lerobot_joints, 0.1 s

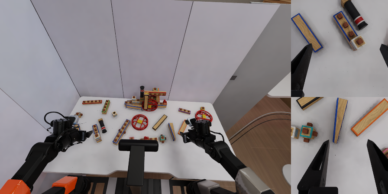R joints 14 68 -49 25 1 -2, 256 -262 158, 67 19 -72, 29 -96 1, 53. L joints -1 60 -51 34 0 1, 225 327 175, 69 -2 -72, -3 -100 0, 97. Camera -100 -13 808, 70 -1 -72, 3 -100 4
{"right_j1.pos": 14.4, "right_j2.pos": 67.8, "right_j3.pos": -49.4, "right_j4.pos": 24.7, "right_j5.pos": 1.1, "right_j6.pos": -2.3, "right_grip.pos": 54, "left_j1.pos": -1.0, "left_j2.pos": 59.9, "left_j3.pos": -51.4, "left_j4.pos": 33.7, "left_j5.pos": 0.2, "left_j6.pos": 1.0, "left_grip.pos": 100}

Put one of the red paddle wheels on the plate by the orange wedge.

{"right_j1.pos": 17.6, "right_j2.pos": 73.6, "right_j3.pos": -49.5, "right_j4.pos": 20.6, "right_j5.pos": 3.4, "right_j6.pos": -4.3, "right_grip.pos": 53, "left_j1.pos": -1.0, "left_j2.pos": 59.9, "left_j3.pos": -51.4, "left_j4.pos": 33.7, "left_j5.pos": 0.3, "left_j6.pos": 1.1, "left_grip.pos": 100}
